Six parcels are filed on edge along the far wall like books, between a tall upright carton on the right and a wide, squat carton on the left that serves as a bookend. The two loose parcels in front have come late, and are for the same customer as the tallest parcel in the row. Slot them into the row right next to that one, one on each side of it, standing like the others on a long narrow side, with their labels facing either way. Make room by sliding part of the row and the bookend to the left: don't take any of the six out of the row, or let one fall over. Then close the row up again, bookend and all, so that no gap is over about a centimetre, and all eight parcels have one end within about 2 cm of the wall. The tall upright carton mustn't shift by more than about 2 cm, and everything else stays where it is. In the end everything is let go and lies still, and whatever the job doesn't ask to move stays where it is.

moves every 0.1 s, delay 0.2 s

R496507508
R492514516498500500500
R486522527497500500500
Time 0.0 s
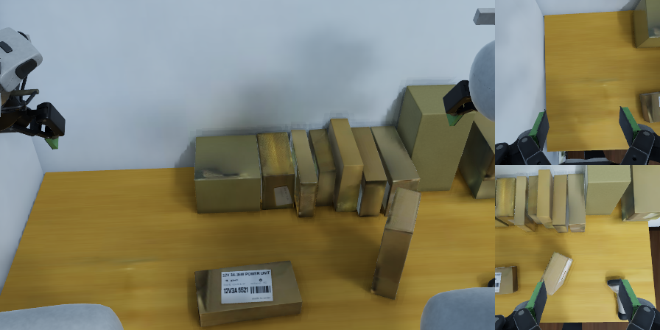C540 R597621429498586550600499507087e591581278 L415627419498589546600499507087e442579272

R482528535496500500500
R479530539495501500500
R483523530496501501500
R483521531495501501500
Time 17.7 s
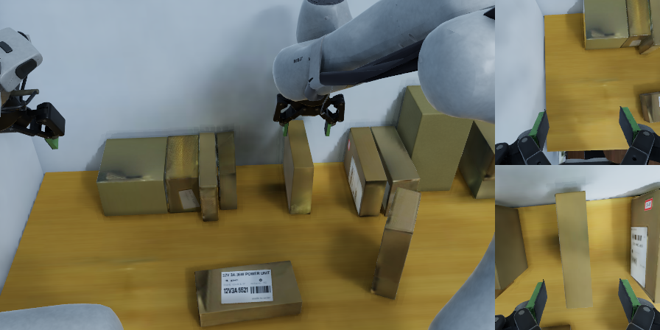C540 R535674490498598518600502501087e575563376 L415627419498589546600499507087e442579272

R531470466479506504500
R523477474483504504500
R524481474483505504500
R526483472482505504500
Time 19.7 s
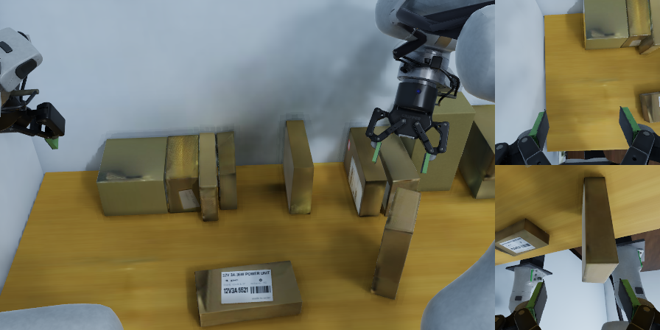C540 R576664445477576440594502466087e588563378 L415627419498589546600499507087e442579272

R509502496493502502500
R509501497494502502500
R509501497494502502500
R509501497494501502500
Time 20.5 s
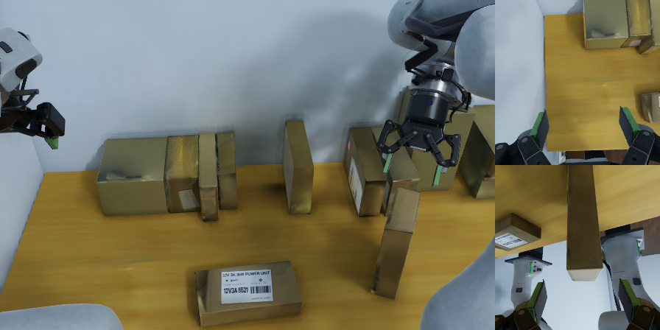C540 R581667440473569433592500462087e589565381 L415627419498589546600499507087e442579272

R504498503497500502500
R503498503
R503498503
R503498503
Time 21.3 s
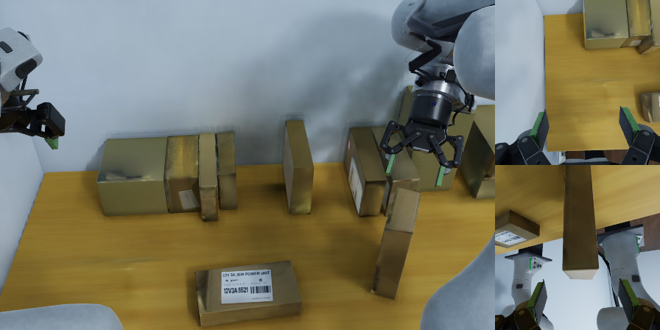C540 R582667440471567431592500462087e590566383 L415627419498589546600499507087e442579272

hold
hold
hold
hold
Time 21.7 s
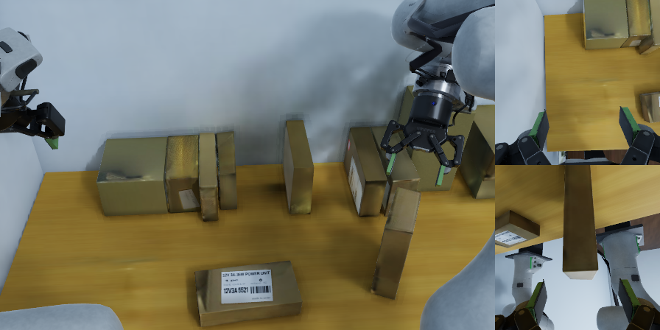C540 R582667440471566431592500462087e590567384 L415627419498589546600499507087e442579272

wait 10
R499511497
R498522494
R497533492
R497539492
R497538493
R497534495
R498525498
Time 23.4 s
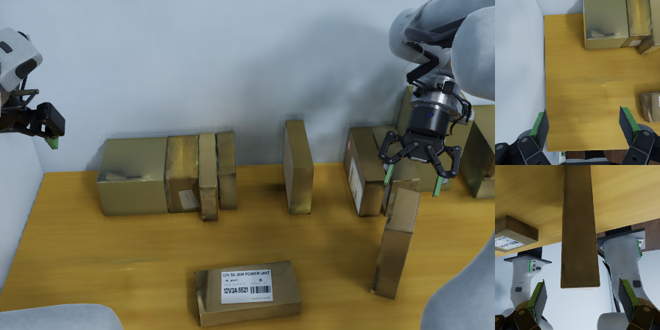C540 R581673438471566431592500462087e590567384 L415627419498589546600499507087e442579272

R499521500
R499519501
R499519501
R499520500
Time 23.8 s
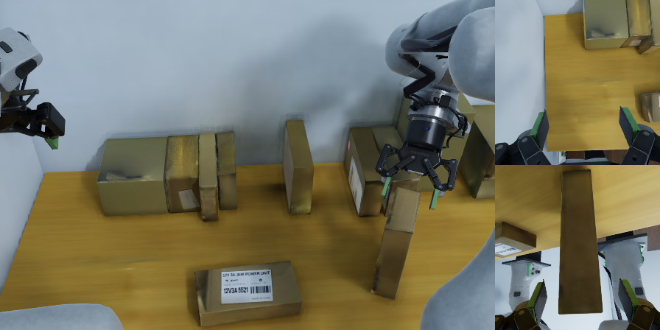C540 R581679436471566431592500462087e589567385 L415627419498589546600499507087e442579272

R499520500
R499520500
R499520500
R499517501
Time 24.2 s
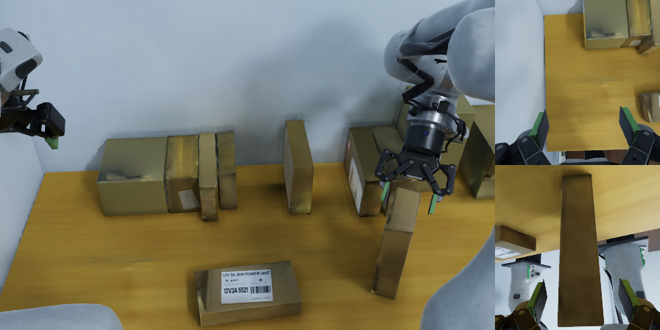C540 R580682436471566431592500462087e589568386 L415627419498589546600499507087e442579272

R499514501
R500511502
R500510503
R500510503
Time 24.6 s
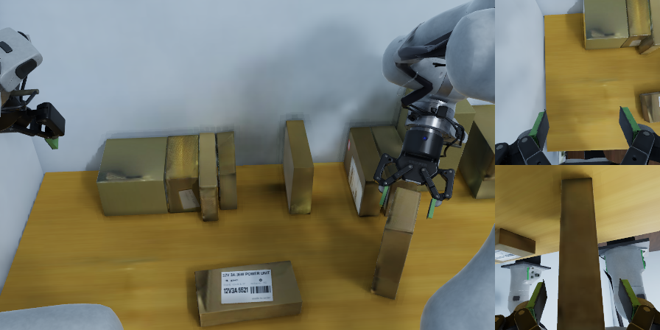C540 R580684435471566431592500462087e589568387 L415627419498589546600499507087e442579272

R500510503
R500509502
R500506501
R500503501
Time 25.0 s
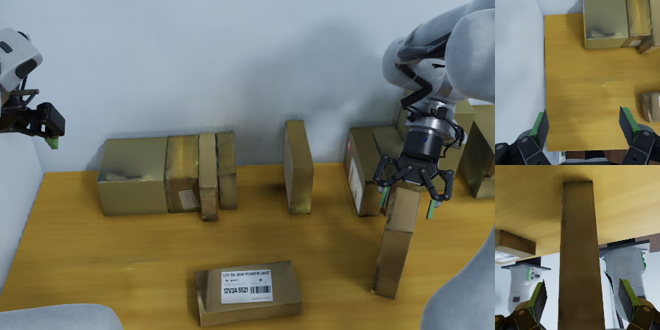C540 R580685435471567431592500462087e589569387 L415627419498589546600499507087e442579272

hold
R500498501
R500498502
R500498502
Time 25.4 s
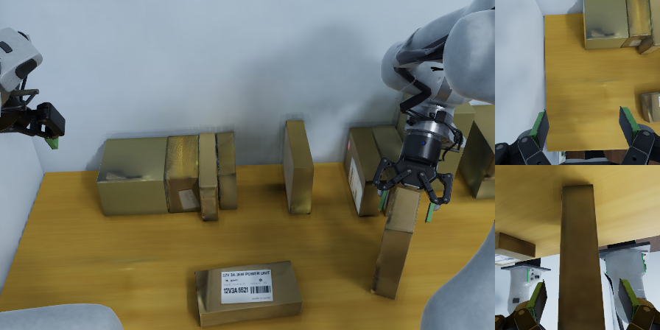C540 R580687435471566431592500462087e589570388 L415627419498589546600499507087e442579272

R500498501
hold
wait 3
R500499499500500500460
R500499499500500500460
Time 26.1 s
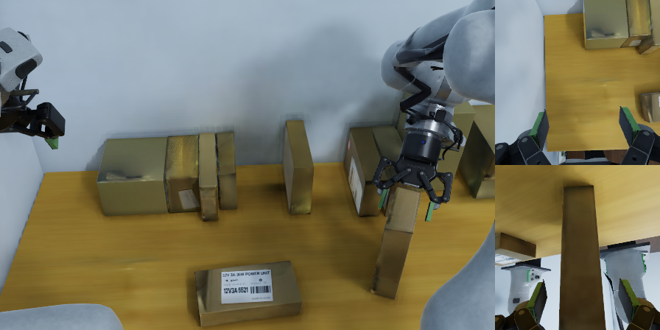C540 R580687436471567431592500462087e589570388 L415627419498589546600499507087e442579272

R500499499500500500460
R500499499500500500460
R500499499500500500460
R500499499500500499460
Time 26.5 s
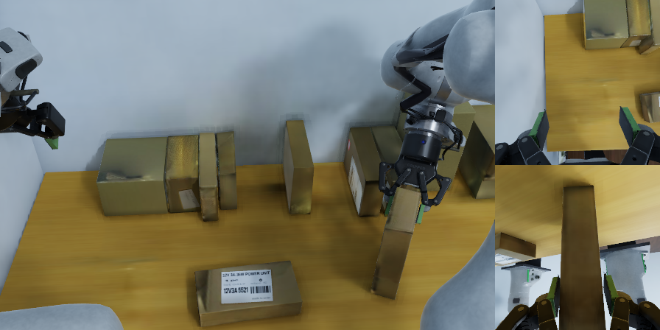C540 R580687436471567431592500462055e589570388 L415627419498589546600499507087e442579272

R500499499500500499460
R500499499500500499460
hold
hold
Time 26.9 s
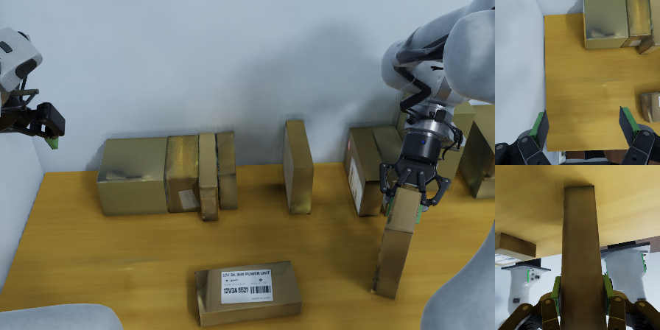C540 R580687436471567431592500462049e589569388 L415627419498589546600499507087e442579272

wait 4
R502489499
R502479499
R502470499
R502464498
R502472498
R503482499
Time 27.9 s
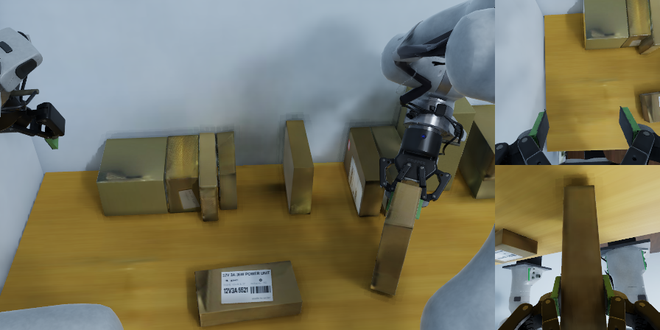C540 R580682436471567432592500461049e589568386 L415627419498589546600499507087e442579272

R504492499
R504498499
R504500498
R504500498
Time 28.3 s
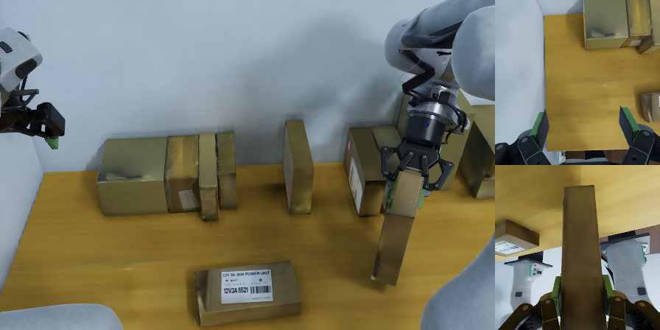C540 R579676436471568433592501461049e589566383 L415627419498589546600499507087e442579272

R504500499
R505501500
R504501501
R503501502
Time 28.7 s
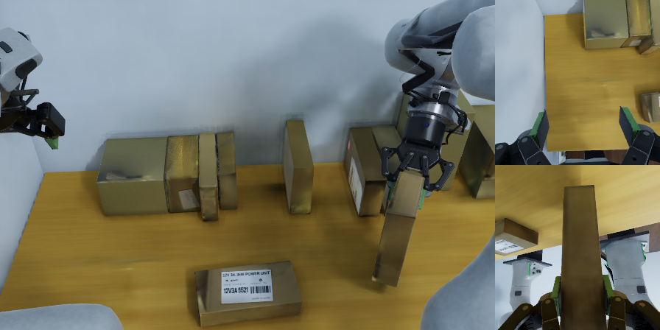C540 R579676435471567432592500461049e589566383 L415627419498589546600499507087e442579272

R502501503
R501501503
R501501502
hold
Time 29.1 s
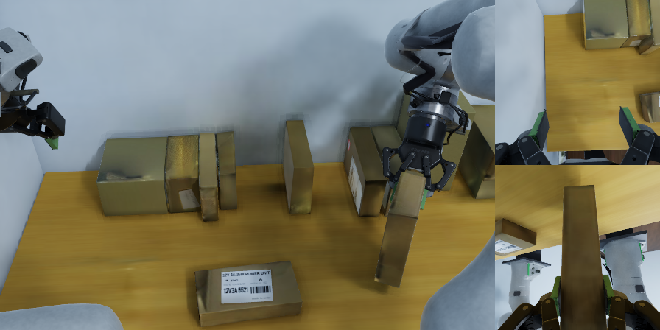C540 R580676435472567431592499462049e589566383 L415627419498589546600499507087e442579272

hold
hold
hold
hold
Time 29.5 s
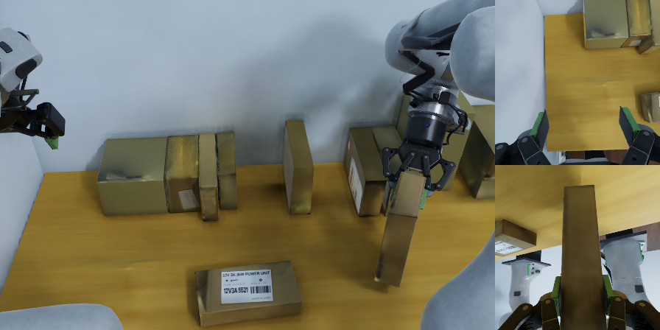C540 R580677436472567431592499462049e589566384 L415627419498589546600499507087e442579272

R488499500505498500490
R477498500510496499490
R463497500516494498490
R452494496520492497490
R454492491519493497490
R454491488520493496490
R455492488521494496490
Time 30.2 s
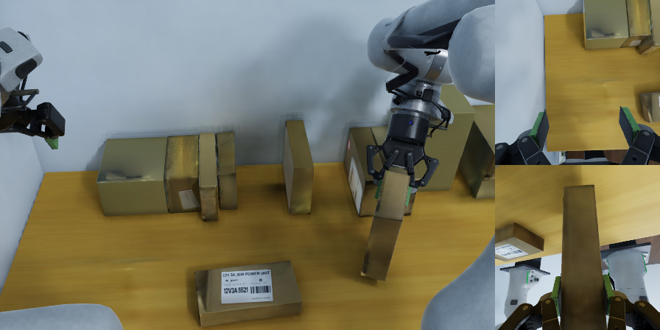C540 R571677439477575438595502468049e587564379 L415627419498589546600499507087e442579272

R462495489519495497490
R461495489519494496490
R460495491520494496490
R464496492519494496490
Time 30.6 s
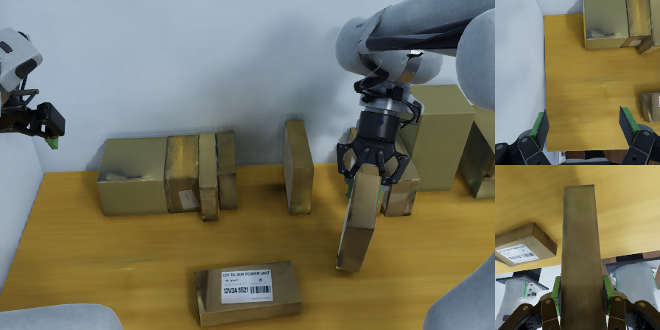C540 R558675438483585450597505476049e583559368 L415627419498589546600499507087e442579272

R462495492520494496490
R461495492521494496490
R466495493519495497490
R464494492520494497490
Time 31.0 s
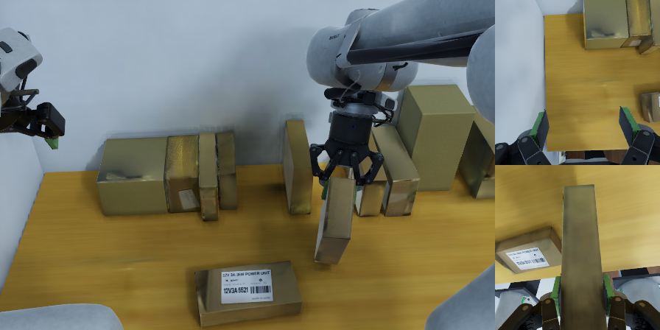C540 R545674437489593464599505484049e582556359 L415627419498589546600499507087e442579272

R462493493521494497490
R466494494519494497490
R464494495520494497490
R462494498522494497490
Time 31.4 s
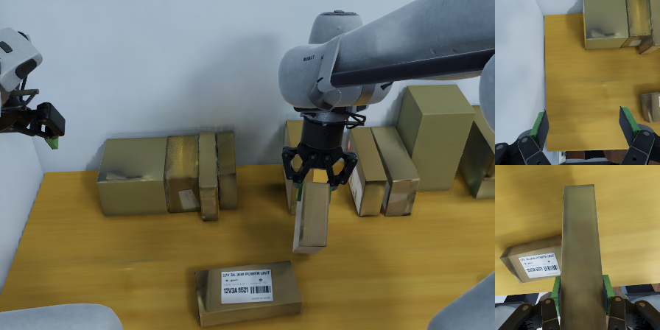C540 R535673437494597478599505491049e581555353 L415627419498589546600499507087e442579272

R470495499519495498490
R470498504521495498490
R472500511524495498490
R476505520526496499490
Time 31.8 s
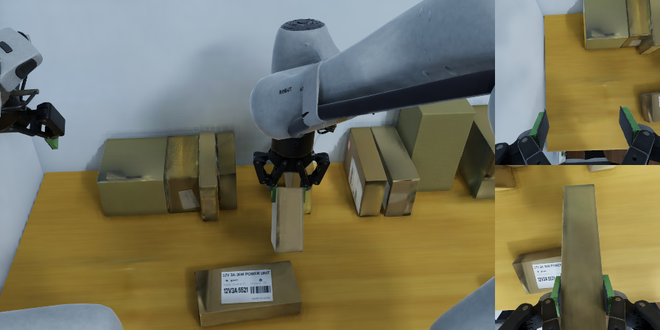C540 R521673437498600498600502500049e579554348 L415627419498589546600499507087e442579272

R478509523526497500490
R485514527523498502490
R490518531520499503490
R493521534518499504490
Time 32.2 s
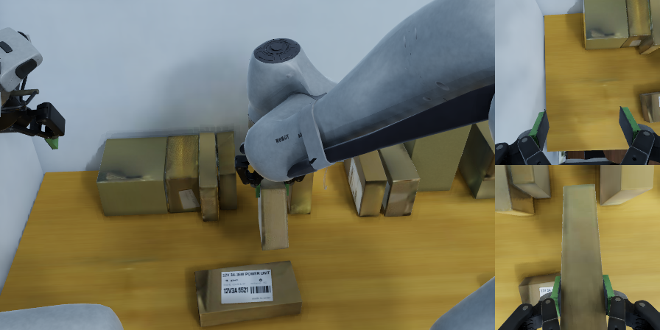C540 R514674444501597523600497504049e578554348 L415627419498589546600499507087e442579272

R494522535517499504490
R492522534516499505490
R489519533515499505490
R487513523510499505490
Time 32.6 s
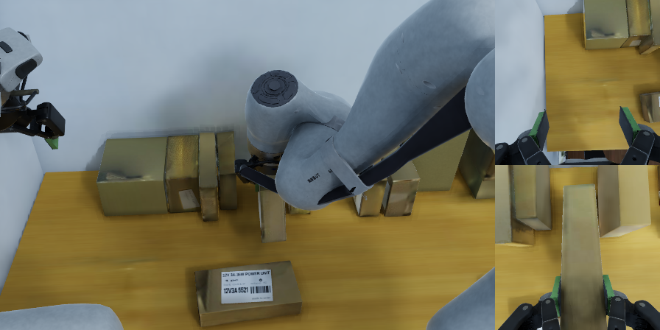C540 R515680455502590543600496504049e576556356 L415627419498589546600499507087e442579272

R486511521509498505490
R485509518509498505490
R486508516509498505490
R486508510506498505490
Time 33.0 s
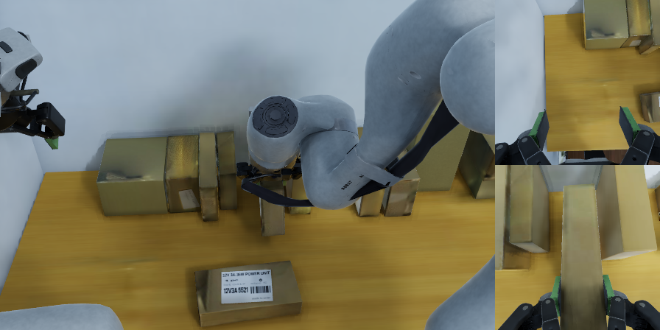C540 R515684463502584554600496503049e575558365 L415627419498589546600499507087e442579272

R486507507504498504490
R486506504503498504490
R487505503504498503490
R488506502504498503490
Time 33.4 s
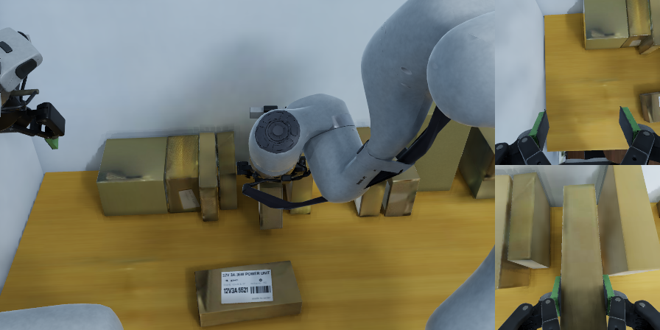C540 R515686469500579561600497503049e574560370 L415627419498589546600499507087e442579272

R488506501503498502490
R488507500503498502490
R489506499502498502490
R489505496501498503490
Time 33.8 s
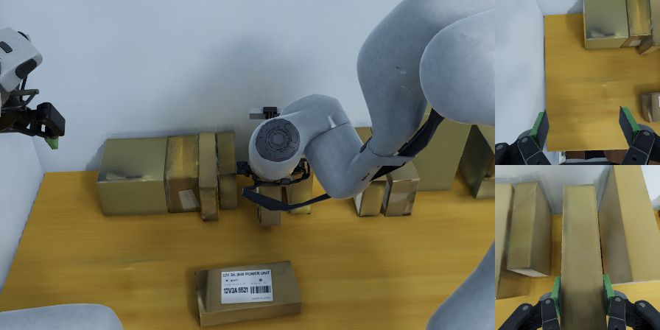C540 R514687473500575566600498503049e573562373 L415627419498589546600499507087e442579272

R489503494499498503490
R490502492499498502490
R490502491499498502490
R490502490499498502490
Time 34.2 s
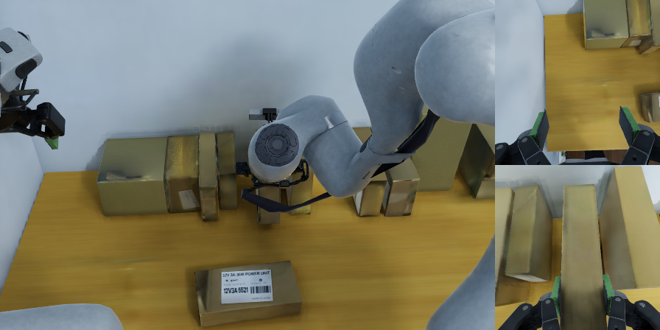C540 R514688475499574568600498503049e573563375 L415627419498589546600499507087e442579272

R490502490499498502490
R492502491499498502490
R495502492
R499502494
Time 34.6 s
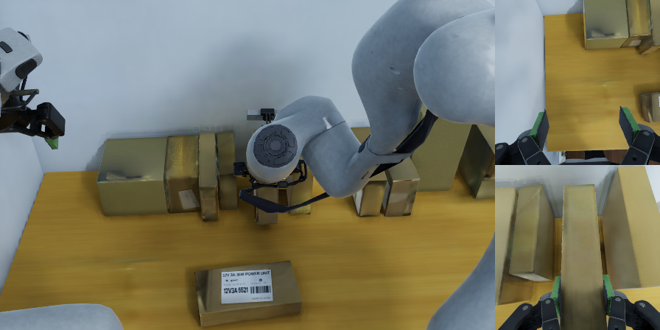C540 R513688474499574568600498504049e572563375 L415627419498589546600499507087e442579272

R501502496
R502501497
R501500498
hold
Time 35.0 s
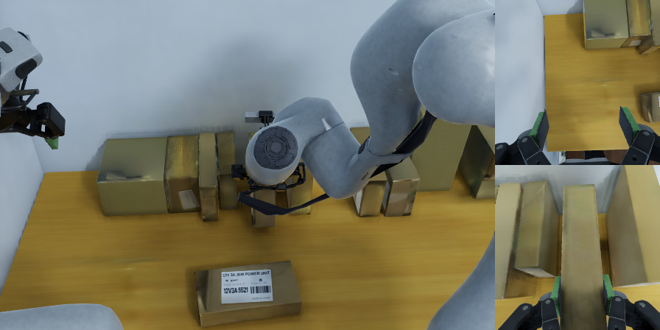C540 R511689473497574567600500505049e572563375 L415627419498589546600499507087e442579272

hold
R501498500
R501498500
R501498500
R501498500
R501498500
R501498500
R501498500
R501498500
R501498500
R501498500
R501498500
R500501508
R499505515
R498508522
R495512527
R493515527
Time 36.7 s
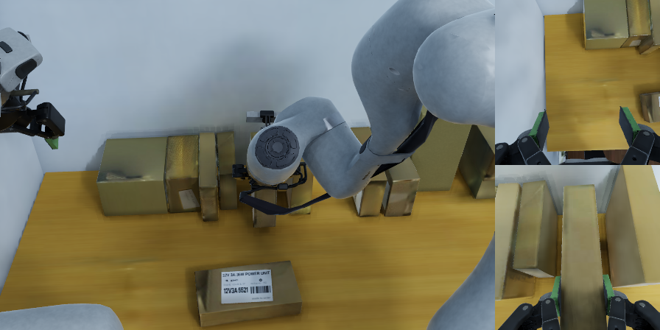C540 R512689473497574567600500505049e572563375 L415627419498589546600499507087e442579272

R492519525
R492520523
R492519520
R493517519
